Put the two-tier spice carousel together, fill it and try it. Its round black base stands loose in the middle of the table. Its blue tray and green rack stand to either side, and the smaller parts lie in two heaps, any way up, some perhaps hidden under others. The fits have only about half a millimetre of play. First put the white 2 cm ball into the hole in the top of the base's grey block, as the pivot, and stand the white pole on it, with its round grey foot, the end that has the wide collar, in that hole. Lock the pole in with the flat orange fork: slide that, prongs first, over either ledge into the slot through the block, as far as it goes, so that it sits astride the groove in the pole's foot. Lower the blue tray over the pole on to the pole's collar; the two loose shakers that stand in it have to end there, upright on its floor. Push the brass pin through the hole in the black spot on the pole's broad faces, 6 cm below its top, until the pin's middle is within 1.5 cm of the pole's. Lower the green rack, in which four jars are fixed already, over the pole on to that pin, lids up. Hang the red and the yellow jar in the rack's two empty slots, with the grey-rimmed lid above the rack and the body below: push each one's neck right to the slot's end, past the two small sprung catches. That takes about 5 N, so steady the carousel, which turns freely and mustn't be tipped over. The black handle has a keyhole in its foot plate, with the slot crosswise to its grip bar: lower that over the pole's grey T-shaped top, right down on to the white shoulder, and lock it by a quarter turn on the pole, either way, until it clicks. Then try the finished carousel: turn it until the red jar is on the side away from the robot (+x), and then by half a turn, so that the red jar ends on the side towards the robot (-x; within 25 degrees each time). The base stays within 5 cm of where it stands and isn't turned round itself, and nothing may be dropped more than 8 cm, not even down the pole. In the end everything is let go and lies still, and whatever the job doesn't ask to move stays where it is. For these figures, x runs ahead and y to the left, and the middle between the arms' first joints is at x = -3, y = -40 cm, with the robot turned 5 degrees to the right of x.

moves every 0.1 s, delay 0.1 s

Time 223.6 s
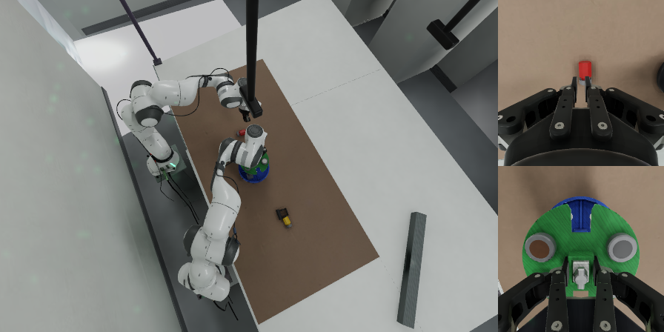C572 R509804358500600497593501538033e467735245 L494824429498600499532500405028e384726394

L492540493500493499532
L492542492500492499519
L493539492500492500507
L496528494500494500500
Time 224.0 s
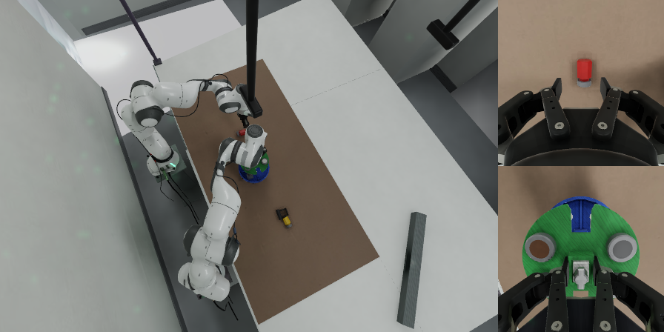C572 R509804358500600497593501538033e467735245 L490835427498600499538500407060e384726394

L499523496500495499500
L502520498500495499500
L503519498500496499500
L504518498500496499500
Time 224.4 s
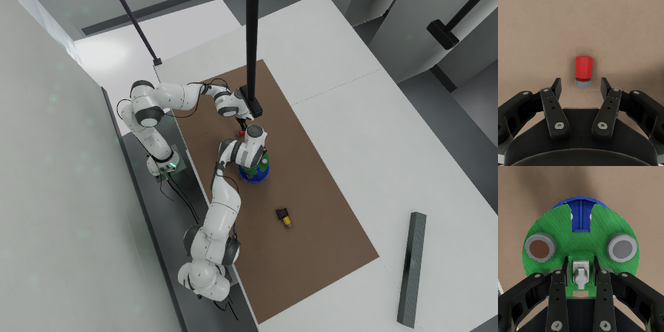C572 R509804358500600497593501538033e467735245 L488840426498600499540500409060e384726393

L505517498500496499500
L506516498499497499500
L506515499499497500500
L506515499499497500500
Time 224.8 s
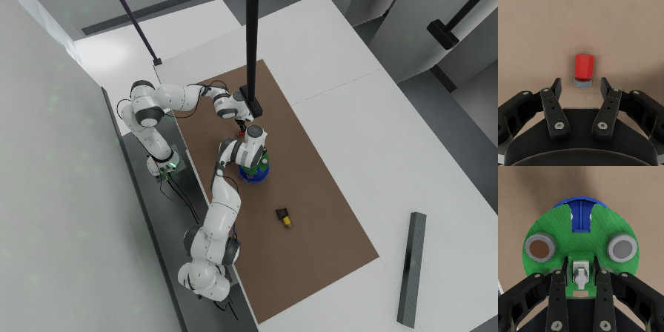C572 R509804358500600497593501538033e467735245 L487843425498600499542500409060e384726394

L507515499499497499500
L508513499
L509511499
L509508499
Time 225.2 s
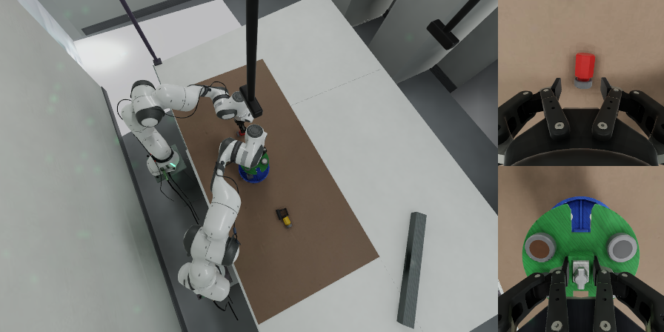C572 R509804358500600497593501538033e467735245 L486845425498600498543499410060e384726394

L510507499
L510507499
L510507499
L509506499
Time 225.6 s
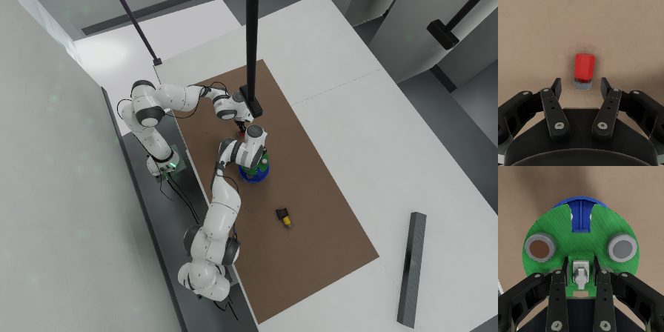C572 R509804358500600497593501538033e467735245 L487846425499600498544499410060e385726394

L507504500
L506501501
L504499502
L503497502
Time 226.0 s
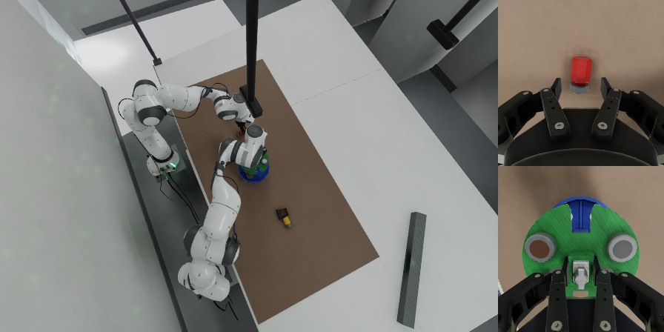C572 R509804358500600497593501538033e467735245 L488848424499600497545498411060e386727395

L501498502
L499498501
L498499501
L497500501
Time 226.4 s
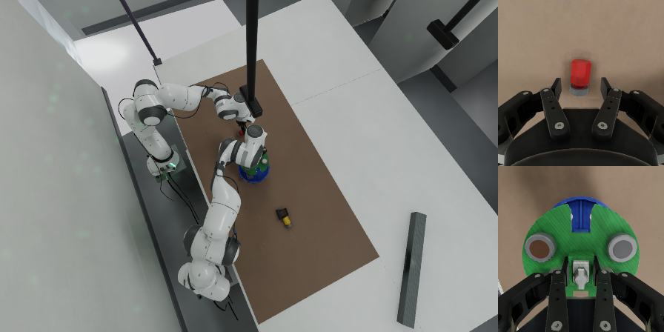C572 R509804358500600497593501538033e467735245 L489847425500600497545498411060e386727396

L497500500
L498500500
hold
hold
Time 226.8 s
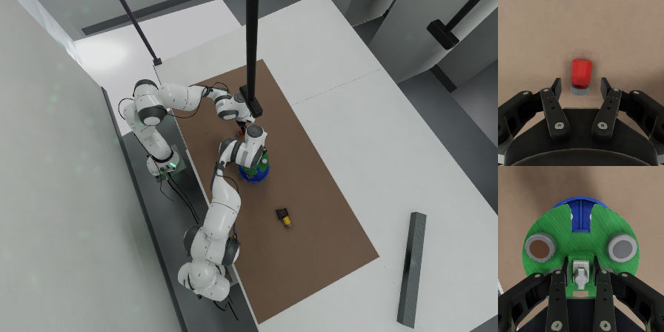C572 R509804358500600497593501538033e467735245 L489847425499600498545498411060e386727396

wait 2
L500500500501502500500
L499501500501504501500
L499508500501506501500
L500515500500509500500
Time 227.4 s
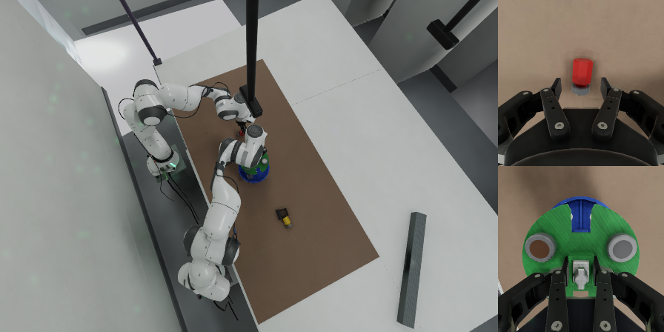C572 R509804358500600497593501538033e467735245 L488848425498600499543500410060e387727396

L500522499500508500500
L501526500499506499500
L501526500499505499500
L500522500499504498500
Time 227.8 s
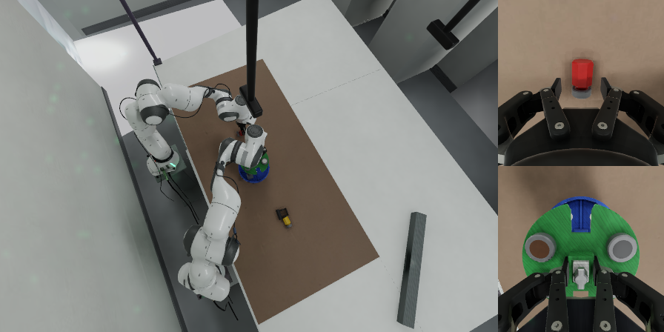C572 R509804358500600497593501538033e467735245 L488853425497600499539500408060e389728398

L499518500500503498500
L499515500500503498500
L498513500500503498500
L498513500
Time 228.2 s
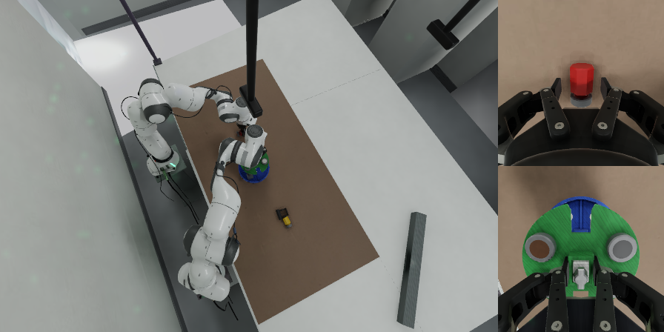C572 R509804358500600497593501538033e467735245 L489857424497600499538500408060e391730400

L498512500
L498511501
L499511500
L499508500
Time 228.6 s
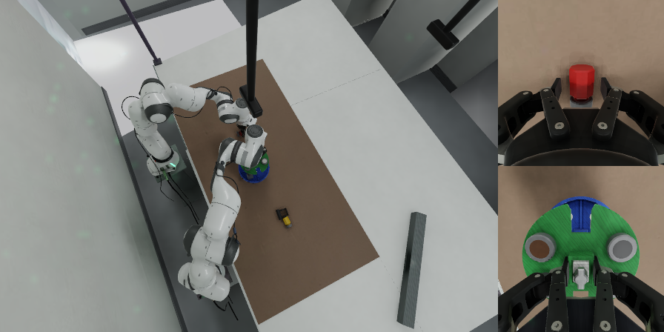C572 R509804358500600497593501538033e467735245 L489859425497600498538500407060e392730400

L499507500
L498505500
L498504500
L498504500
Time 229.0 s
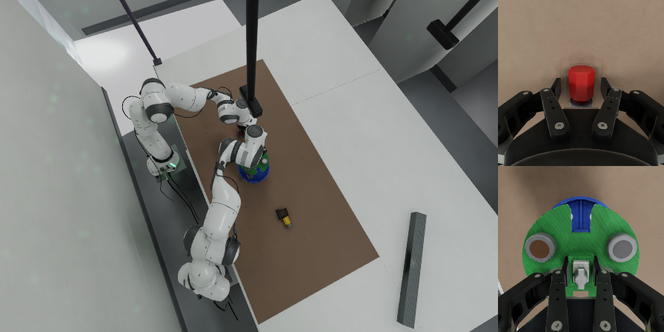C572 R509804358500600497593501538033e467735245 L489860424497600498538500407060e392730401

L498504500
L498503500500501499460
L498502501500501499460
L499500501500501500460
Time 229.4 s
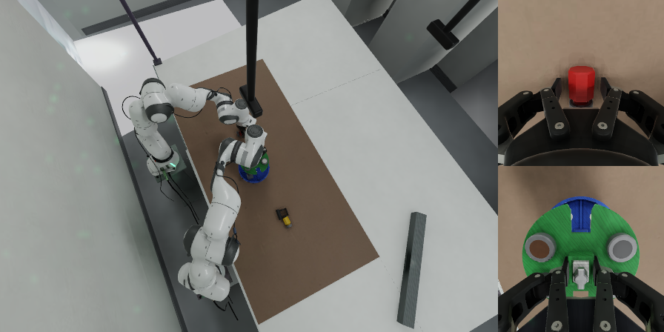C572 R509804358500600497593501538033e467735245 L489861424498600498537499407051e392730401

L499499501500501500460
L499499500500500500466
L499499500500500500466
L499499500500500500466
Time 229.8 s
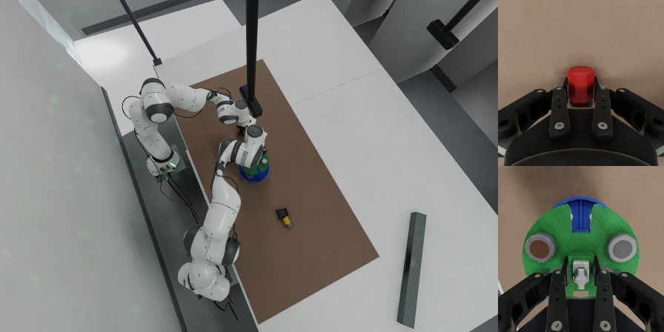C572 R509804358500600497593501538033e467735245 L488861425498600499537499407035e392730401

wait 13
L500495500
L501492500
L501483499
L500475499
L500466497498498501490
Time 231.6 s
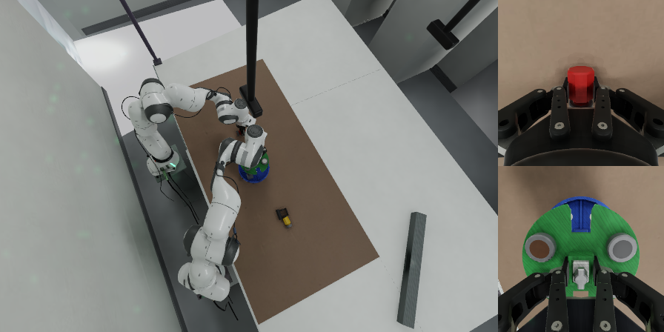C572 R509804358500600497593501538033e467735245 L488859425498600500536500407035e390729399

L501460494496497502490
L503461489492494503490
L506464485488492504490
L508472481483489506490
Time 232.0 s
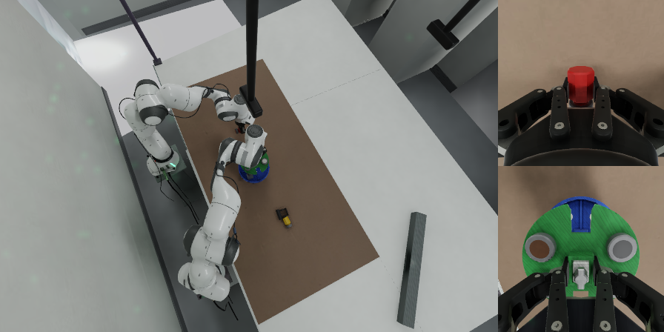C572 R509804358500600497593501538033e467735245 L487848423496600496541498409035e387727396

L510478479480487507490
L512482479478485508490
L515485479477484509490
L517487478477483510490
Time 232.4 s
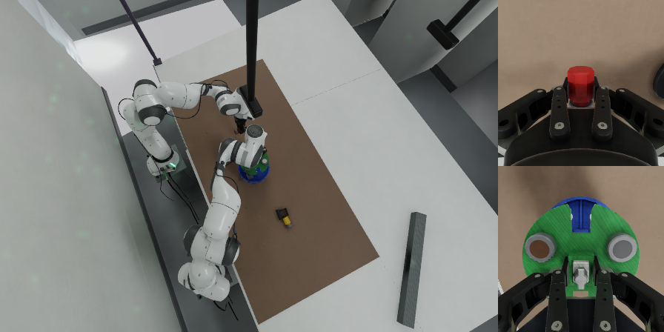C572 R509804358500600497593501538033e467735245 L486841418492598480550487415035e386727396

L519488478476482510490
L520488477476482510490
L519487477476482510490
L518486478476482510490
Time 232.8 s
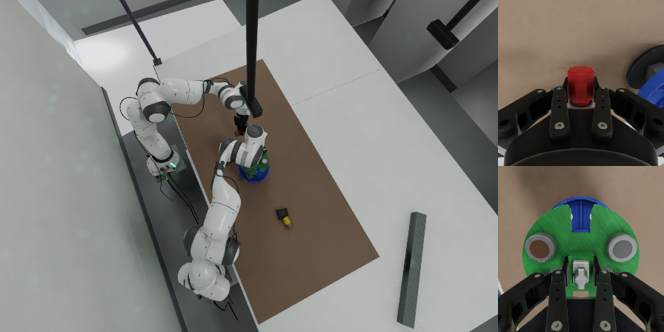C572 R509804358500600497593501538033e467735245 L488837411489589457566474430035e390729401

L518484478476482511490
L518483478476482511490
L518482478476482511490
L517482478476482510490
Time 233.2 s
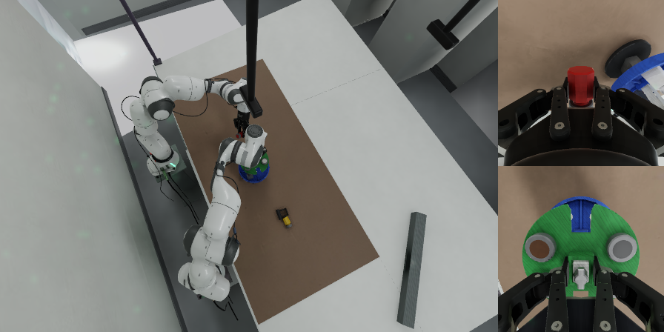C572 R509804358500600497593501538033e467735245 L489832404490578438579468448035e393732405

L517481479476483510490
L516481479475483511490
L516480480475483511490
L516480480475483511490
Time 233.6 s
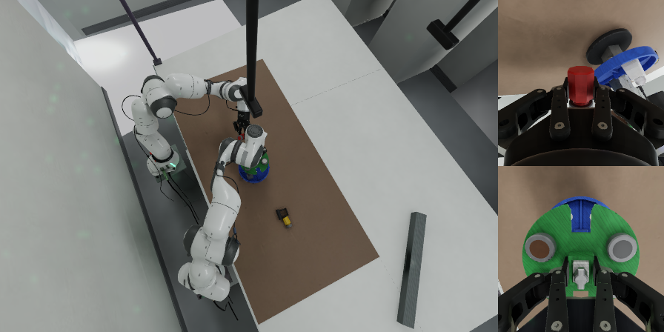C572 R509804358500600497593501538033e467735245 L491828398495564423588466466035e394733408

L515480480475483511490
L513481479475483511490
L511481479476483511490
L510480479476484511490
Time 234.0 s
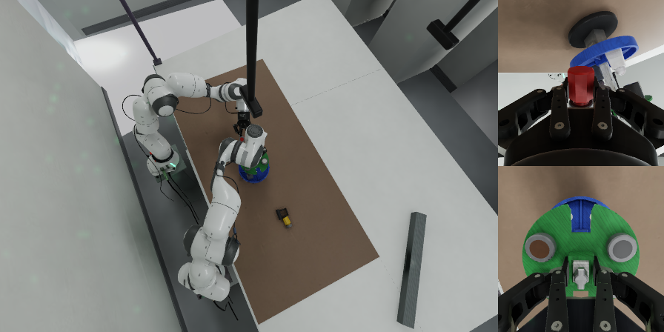C572 R509804358500600497593501538033e467735245 L495822392506544410595470491035e394734411

L509479479476484511490
L509478479476484511490
L508477479476484511490
L507476479476483511490
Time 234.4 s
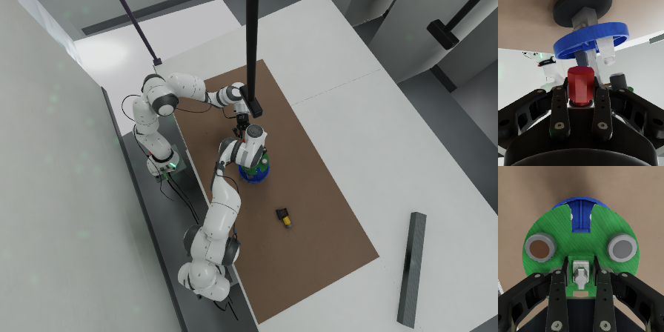C572 R509804358500600497593501538033e467735245 L497819387516527405597477509035e394734411

L506475479476483511490
L504475480478485510490
L503476482480487510490
L503478487485490508490
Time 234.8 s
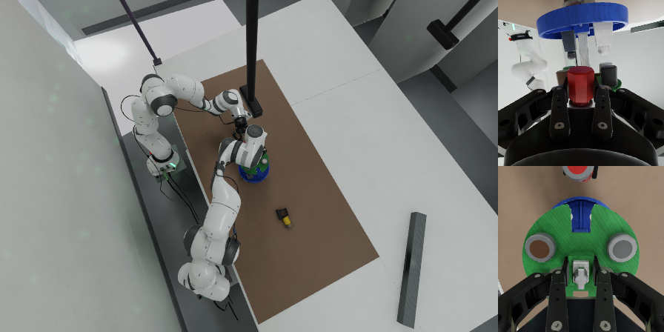C572 R509804358500600497593501538033e467735245 L499814380531507405595491530035e392733409

L503481491488492506490
L503483495491495504490
L503486498494497503490
L504487499495498502490
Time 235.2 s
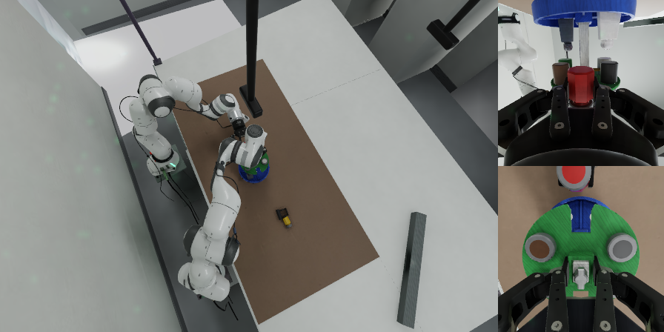C572 R509804358500600497593501538033e467735245 L498813378536503407593496536035e390731408

L505487500495498502490
L505487500495498502490
L505487500495499502490
L503489499496499501490
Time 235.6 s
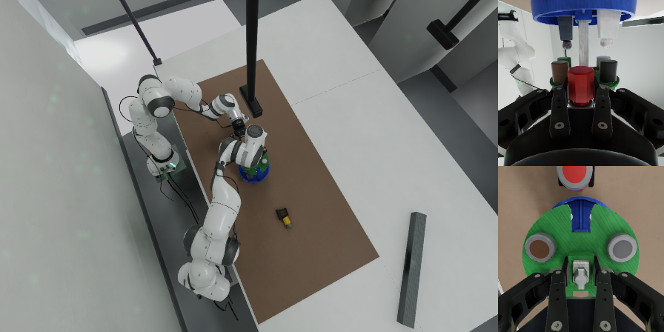C572 R509804358500600497593501538033e467735245 L499812378537501407593497537035e390731407

L502493500
L502496500
hold
hold
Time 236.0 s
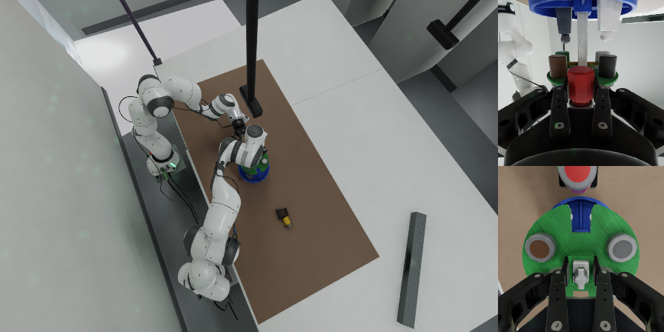C572 R509804358500600497593501538033e467735245 L499809378537499407593499537035e390731407

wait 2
L501501497
L502501495501500500490
L503502492
L504503490502499501490
L505504490503499501490
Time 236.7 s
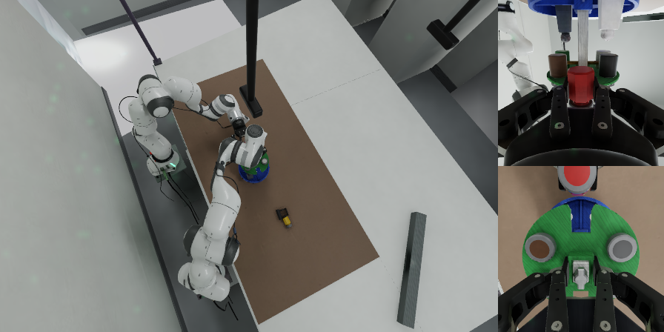C572 R509804358500600497593501538033e467735245 L500809376537498407593499537035e390731407

L504505491503499501490
L504505490503499501490
L505505490503499501490
L504505491503499501490
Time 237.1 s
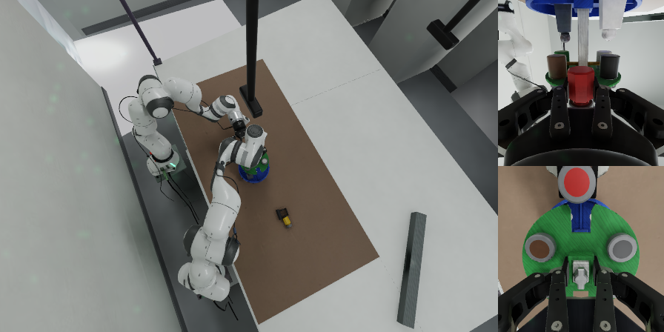C572 R509804358500600497593501538033e467735245 L501809375537499407593499537035e390731406

L504505492503499501490
L504505493503499501490
L503505494503499501490
L503506494
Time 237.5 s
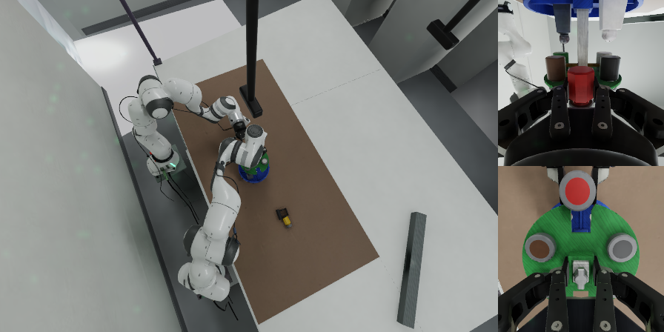C572 R509804358500600497593501538033e467735245 L501809373538500407593499538035e390730406

L502506494
L502507494
L502507494
L502507494
L502507493
L501508493
L502507493
L502506492
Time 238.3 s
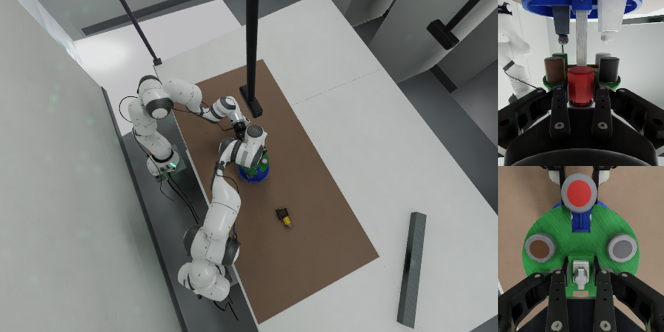C572 R509804358500600497593501538033e467735245 L502810373538500408592499538035e390730405

L502505492
L503504492
L503503492
L504503492
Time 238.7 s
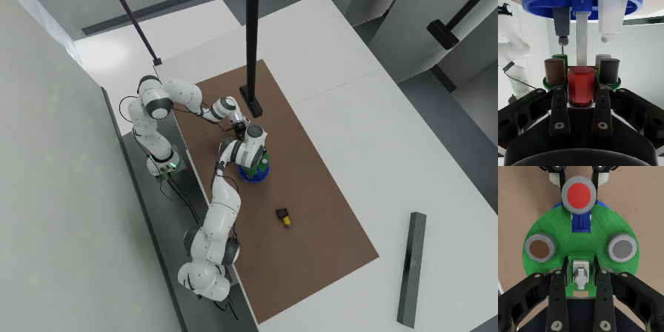C572 R509804358500600497593501538033e467735245 L502810373538501408592499538035e390730405

L505502492503500501490
L506502492
L506502492
L507502494
L507502495
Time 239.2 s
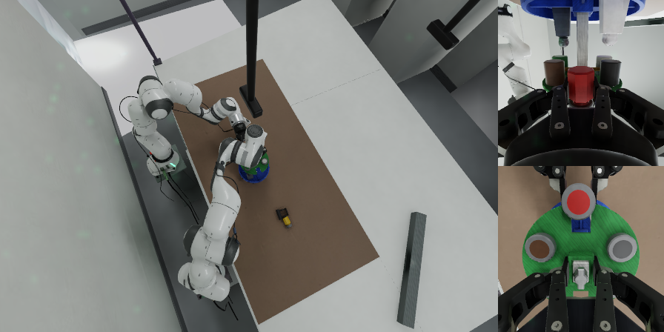C572 R509804358500600497593501538033e467735245 L502810371538502408592500538035e390730405

L507502495
L506502494
L505502493
R499502502 L505501490
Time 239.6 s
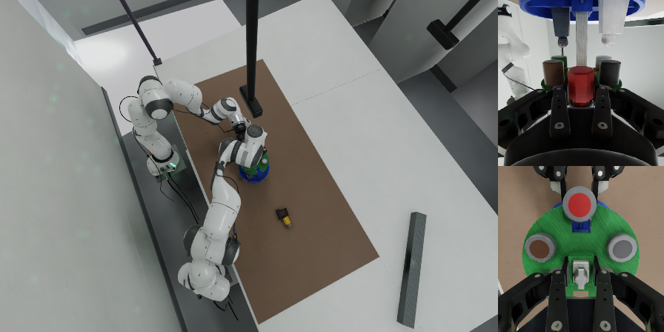C572 R509804358500600497593501538033e467735245 L503810371538502408592500538035e390730405

R498503504 L505501487
R497503505 L505501484
R497504505501500501490 L505501484
R496504506 L505501482502502500490
R495504507 L505501479
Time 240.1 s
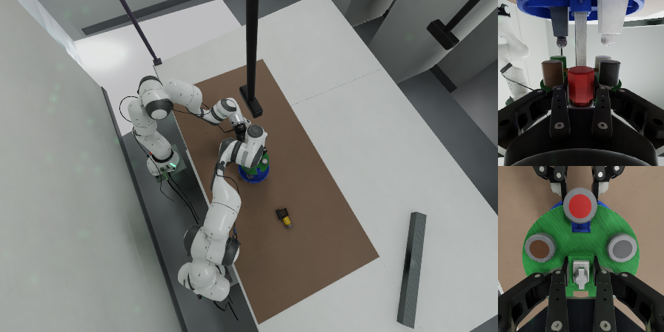C572 R509804357500600497593501537033e467735245 L504810370539502408592500539035e390730404

R495504508 L505501479502502500490
R496504508 L506501478
R496504507 L505501480
R496504507 L504501482501502502490
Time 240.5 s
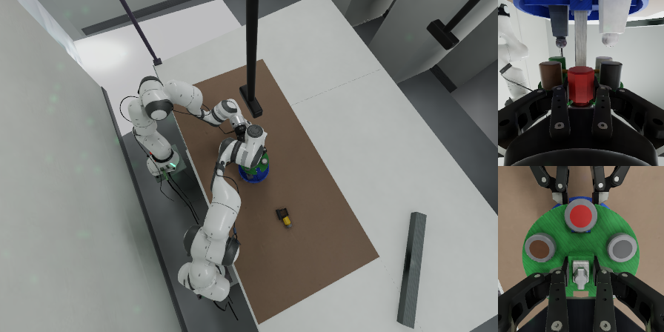C572 R509804358500600497593501538033e467735245 L504810368539502408592500539035e390730404

R496504507 L503501485500502504490
R496504507 L502501488501502502490
R496504507 L502501489502502499490
R496504507 L503501489503502497490
